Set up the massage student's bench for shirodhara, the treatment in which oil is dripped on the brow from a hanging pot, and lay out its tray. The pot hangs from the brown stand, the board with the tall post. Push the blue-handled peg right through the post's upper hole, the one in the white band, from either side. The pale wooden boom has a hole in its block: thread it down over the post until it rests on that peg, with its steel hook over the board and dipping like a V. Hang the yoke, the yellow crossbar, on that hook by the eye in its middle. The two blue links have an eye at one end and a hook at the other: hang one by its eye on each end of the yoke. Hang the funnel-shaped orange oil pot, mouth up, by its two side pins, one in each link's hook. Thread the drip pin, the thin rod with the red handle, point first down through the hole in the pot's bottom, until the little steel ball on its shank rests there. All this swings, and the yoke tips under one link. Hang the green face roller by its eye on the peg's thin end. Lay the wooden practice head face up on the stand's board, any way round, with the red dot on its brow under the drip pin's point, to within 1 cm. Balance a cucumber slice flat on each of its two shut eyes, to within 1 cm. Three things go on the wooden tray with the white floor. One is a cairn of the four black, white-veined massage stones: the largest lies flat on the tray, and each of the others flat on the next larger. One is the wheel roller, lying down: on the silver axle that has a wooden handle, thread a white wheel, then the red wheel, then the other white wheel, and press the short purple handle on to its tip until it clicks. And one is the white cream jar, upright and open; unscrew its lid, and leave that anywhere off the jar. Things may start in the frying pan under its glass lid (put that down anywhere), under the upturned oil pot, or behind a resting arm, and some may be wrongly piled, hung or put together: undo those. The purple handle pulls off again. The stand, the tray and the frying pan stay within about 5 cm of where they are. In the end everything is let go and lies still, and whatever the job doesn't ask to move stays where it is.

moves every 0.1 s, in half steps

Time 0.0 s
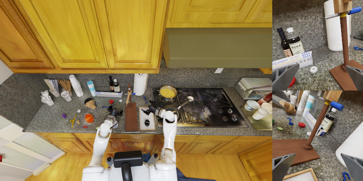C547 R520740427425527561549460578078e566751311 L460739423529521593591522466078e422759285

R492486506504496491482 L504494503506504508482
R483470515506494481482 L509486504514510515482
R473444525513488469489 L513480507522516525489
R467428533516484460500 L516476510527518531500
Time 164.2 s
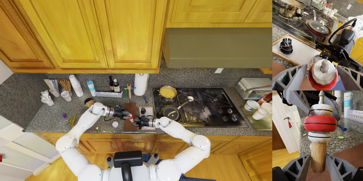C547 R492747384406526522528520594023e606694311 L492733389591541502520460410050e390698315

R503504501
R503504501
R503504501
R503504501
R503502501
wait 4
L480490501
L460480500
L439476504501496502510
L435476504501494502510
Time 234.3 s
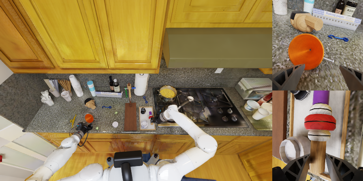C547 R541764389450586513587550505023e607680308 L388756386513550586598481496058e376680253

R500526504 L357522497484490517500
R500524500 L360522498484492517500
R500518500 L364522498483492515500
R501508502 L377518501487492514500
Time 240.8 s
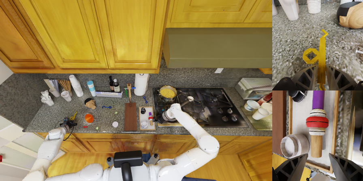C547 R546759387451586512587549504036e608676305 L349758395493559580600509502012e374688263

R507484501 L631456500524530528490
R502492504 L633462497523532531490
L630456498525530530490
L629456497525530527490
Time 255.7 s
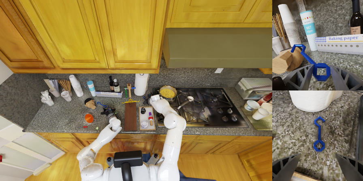C547 R535762452484581556596500527060e565668340 L420753432452514587586528543027e407740307

L509452457515536546490
L508452458515536546490
L508454458515536546490
L507454456515534546490
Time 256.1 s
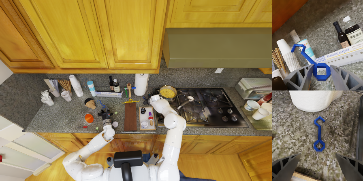C547 R535762452484581556596500527060e565668340 L420742424475490596581553526027e390731296

L508454458515532546490
L508454460517528550490
L509456464518524552490
L510458468520516553490
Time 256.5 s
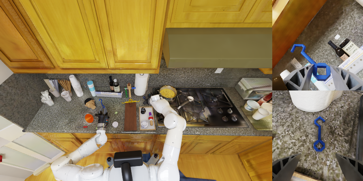C547 R535762452484581556596500527060e565668340 L423732417501473596561576521027e381720288

L509460470523510553490
L511464474523506553490
L509464478526500554490
L512464480527500553490e498498492
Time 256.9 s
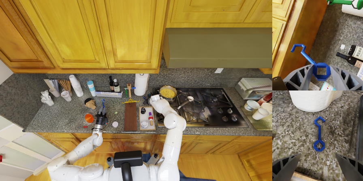C547 R535762452484581556596500527060e565668340 L426725412515462591534589532027e379717286

L514466479527500552490e496496493
L508466480528498551490
L511462478529498552490
L512464480529498552490
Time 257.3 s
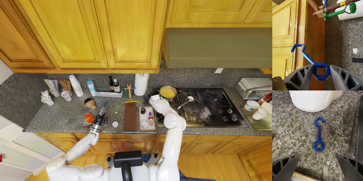C547 R535762452484581556596500527060e565668340 L430718407534452581496585552027e378715285

L514464479529500552490
L517466480529498552490
L516466483531496552490
L519470484530496550490
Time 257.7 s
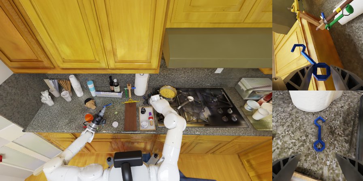C547 R535762452484581556596500527060e565668340 L434711403551452571466565568027e377711284

L520470485530496550490
L522472486533496551490
L522470486535496550490
L520470487534494548490
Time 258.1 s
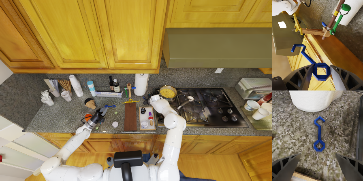C547 R535762452484581556596500527060e565668340 L440707400566458562446531578027e376707284

L520470487534494548490
L524470485533496551490
L525468487533498551490
L527470491531500552490
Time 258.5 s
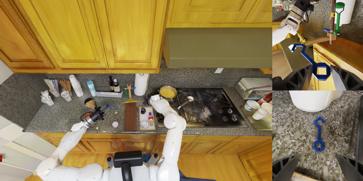C547 R535762452484581556596500527060e565668340 L445703398578472556440492580027e375702282

L530474493527500552490
L533478499523502553490
L537482501521504554490
L538486508518504556490
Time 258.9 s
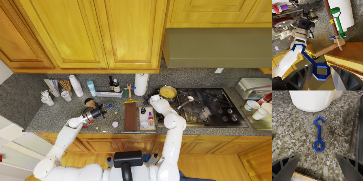C547 R535762452484581556596500527060e565668340 L450701398585493553449462577027e374699282

L541488510514506558490
L543488509511508557490
L543488509511508557490
L543490509511508557490
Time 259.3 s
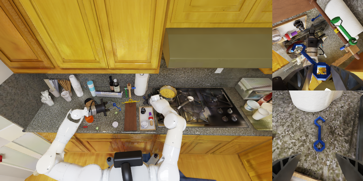C547 R535762452484581556596500527060e565668340 L459703401581530550477438575027e376696291

L541490510513508556490e522488565
L538490508510506551490e525486561
L535490507509506543490
L528492506507506535490
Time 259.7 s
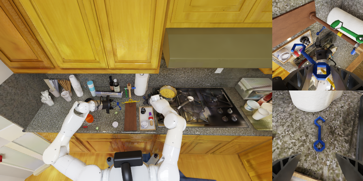C547 R535762452484581556596500527060e565668340 L466702403569553549504430571027e381693303

L521498505506504529490
L512500505504502521490
L510500502503502514490
L504502500500500509490
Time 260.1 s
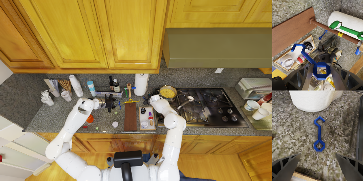C547 R535762452484581556596500527060e565668340 L468702404562561550514429569027e384690308

hold
hold
hold
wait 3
L504496503503500501490
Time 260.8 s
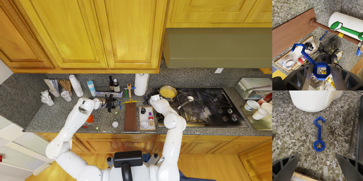C547 R535762452484581556596500527060e565668340 L468702404561562550515429569027e384689308

L509492504503498501490
L516494505
L520500503
L520506503
